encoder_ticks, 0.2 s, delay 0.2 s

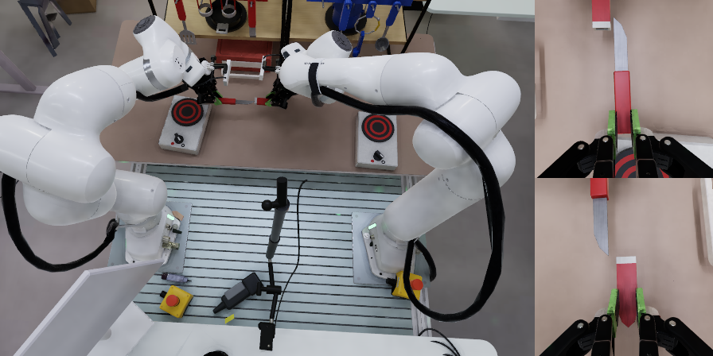R joints 34 0 10 -137 49 152 -84, 383 21 79, 2 56 -83, 100 -3 0, 22. L joints -6 -23 -13 -152 -40 130 99, 364 191 103, -2 -43 -90, -100 3 1, 18. Camera -303 9 1130, 36 1 -93, 4 -100 1
2435,2046,2165,494,2605,3781,1087,22,1978,1783,1900,313,1595,3528,3174,18

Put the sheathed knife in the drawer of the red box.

2421,1947,2140,417,2604,3737,1066,0,1966,1799,1885,321,1584,3548,3161,0
